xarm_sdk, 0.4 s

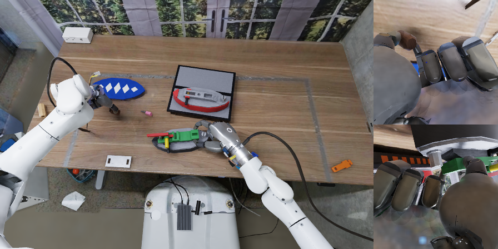R 441 -36 72, 18 70 -69, -98 10 -16, 37, tips -69 -141 228, -69 -190 229, -31 -144 132, -12 -150 119, 3 -158 114. L 547 300 84, -34 -29 -89, 57 70 -44, 23, tips -65 148 220, -65 181 221, -29 146 128, -12 151 120, 5 160 111. Camera 121 -9 855, 42 1 -91, 0 -100 -2
right.set_servo_cartesian([440.7, -35.6, 72.5, -167.1, 44.8, -86.6])
right.set_gripper_position(329)
right.move_thumb(-68.9, -140.9, 227.6)
right.move_index(-68.6, -190.0, 228.7)
right.move_middle(-31.1, -144.4, 131.7)
right.move_ring(-12.2, -150.1, 119.5)
right.move_little(2.7, -158.0, 114.4)
left.set_servo_cartesian([546.8, 299.6, 84.0, -153.8, -4.5, 138.8])
left.set_gripper_position(203)
left.move_thumb(-65.4, 148.4, 220.1)
left.move_index(-64.8, 180.8, 221.2)
left.move_middle(-29.2, 145.9, 128.5)
left.move_ring(-11.6, 151.3, 120.4)
left.move_little(4.6, 160.3, 111.3)

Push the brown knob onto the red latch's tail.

right.set_servo_cartesian([433.4, -35.3, 72.4, -167.1, 44.9, -87.8])
right.set_gripper_position(5)
right.move_ring(-12.2, -150.1, 119.6)
left.set_servo_cartesian([489.2, 234.0, 112.0, -137.1, 17.4, 140.6])
left.set_gripper_position(0)
left.move_ring(-11.5, 151.3, 120.5)
